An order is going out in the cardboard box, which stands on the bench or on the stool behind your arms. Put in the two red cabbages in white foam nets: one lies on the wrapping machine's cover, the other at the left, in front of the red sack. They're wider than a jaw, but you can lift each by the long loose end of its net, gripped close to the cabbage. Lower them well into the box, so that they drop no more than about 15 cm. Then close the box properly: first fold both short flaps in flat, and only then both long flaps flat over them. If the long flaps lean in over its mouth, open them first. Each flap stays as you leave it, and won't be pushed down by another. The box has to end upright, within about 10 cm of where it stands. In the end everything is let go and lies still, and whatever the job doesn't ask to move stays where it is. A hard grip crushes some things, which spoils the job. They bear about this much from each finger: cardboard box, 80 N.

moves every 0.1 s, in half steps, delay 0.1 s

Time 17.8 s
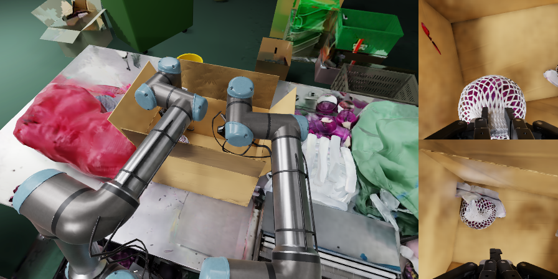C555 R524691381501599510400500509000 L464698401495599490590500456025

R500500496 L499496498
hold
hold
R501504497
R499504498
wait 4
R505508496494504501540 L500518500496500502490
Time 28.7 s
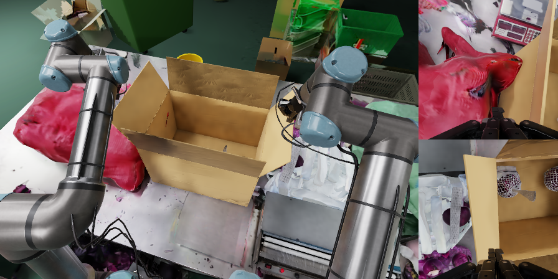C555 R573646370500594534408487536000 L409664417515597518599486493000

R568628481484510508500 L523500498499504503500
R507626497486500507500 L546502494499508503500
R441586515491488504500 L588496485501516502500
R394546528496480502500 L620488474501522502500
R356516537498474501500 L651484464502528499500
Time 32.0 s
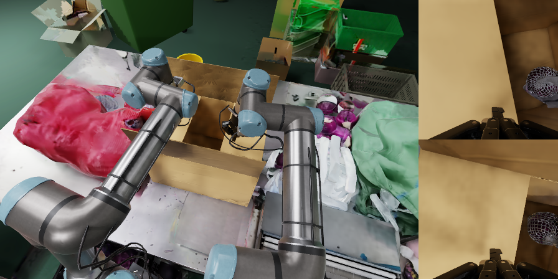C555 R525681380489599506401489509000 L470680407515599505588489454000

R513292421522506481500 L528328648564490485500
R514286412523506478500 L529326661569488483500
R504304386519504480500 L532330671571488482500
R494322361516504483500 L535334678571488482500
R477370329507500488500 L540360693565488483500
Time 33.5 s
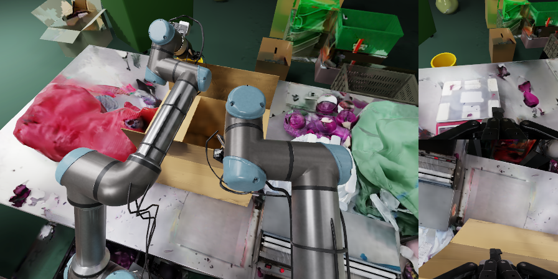C555 R521661339501600509400500509000 L483657467525576560592500461000

R548534668498506501500 L450544324461504516500
R547554666 L450564323452504520500
R548574663498506501500 L450586324443504525500
R543598648492504502500 L454614342434504529500
R541618633485504501500 L459638358429502531500
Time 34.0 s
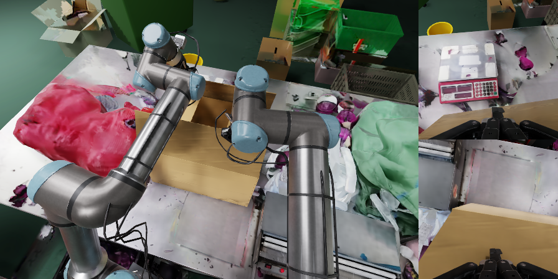C555 R527669363501600507401500511000 L476665441518590540591500459000

R532624605483504501500 L467644387433502532500
R525624581485502501500 L473640411438502529500
R519610555489502501500 L482622438453502522500
R513596538494502501500 L487606458466500516500
R510576526 L493584475478500510500
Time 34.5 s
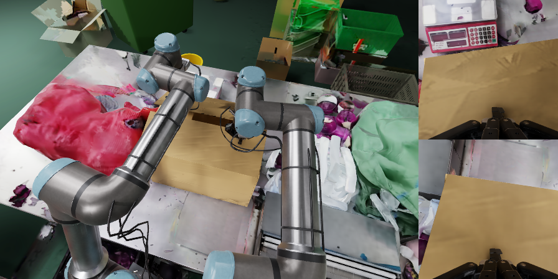C555 R531688377500600500401500513000 L472687426504600509591500458000

R508566516 L495568485487500506500
R504544509 L498548490493500503500
R504528505 L500530496
R504516503 L499518498
R503508501 L500510500
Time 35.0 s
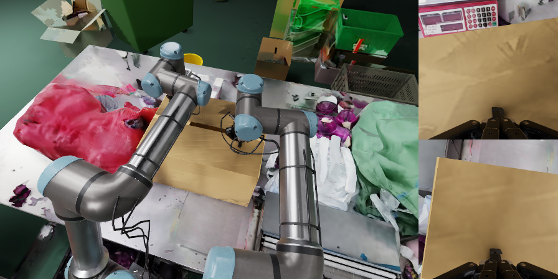C555 R532694379500600499401500513000 L471694425502600505591500458000

R503478501 L500480500
R503452501 L500452500
R512402488506502499520 L486402493504498498520
R522352476513504498520 L470358488509496496520
R533334458522506496540 L449338480514494493540
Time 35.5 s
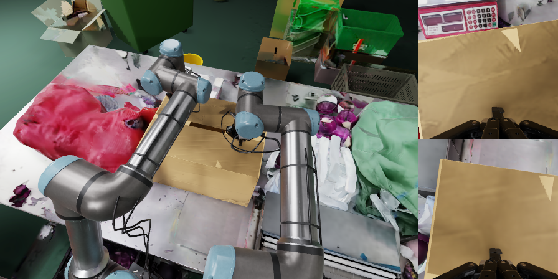C555 R533689379500600500401500513000 L471687425502600505591500458000

R544322444529508495540 L431328475520490491540
R542346445529508495540 L433352474518492491540
R540372448527508496540 L438378476516492492540
R527412463519506498527 L457416483511494495529
R517442474513504498520 L473446489507496497521
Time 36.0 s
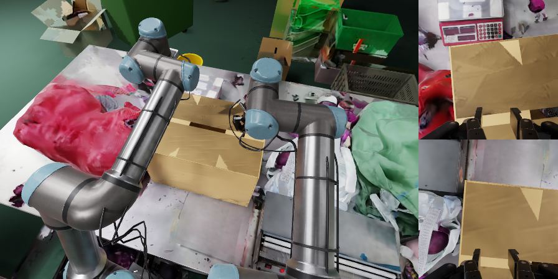C555 R539666372503599513402500518052 L462666421505599514593500462048

R508466485506502499508 L483468492505498497513
R505478491 L491482495
R502486495 L495490498
R500488496 L496494497
R500490496 L497496499
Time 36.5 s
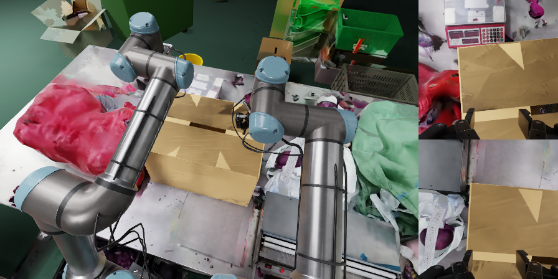C555 R540663370503599516402500518060 L460662421506599516593500463061

R499490498
R499494498
hold
hold
hold
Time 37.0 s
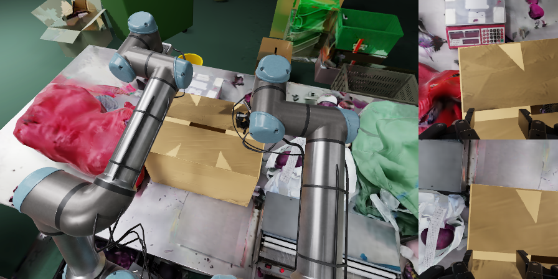C555 R540662369503599516402500518060 L460662421507598516593500463061

hold
hold
hold
hold
hold
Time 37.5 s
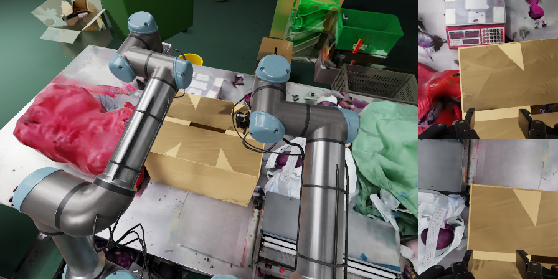C555 R540662370503599516402500518060 L460662421507598516593500463061

hold
hold
hold
hold
hold
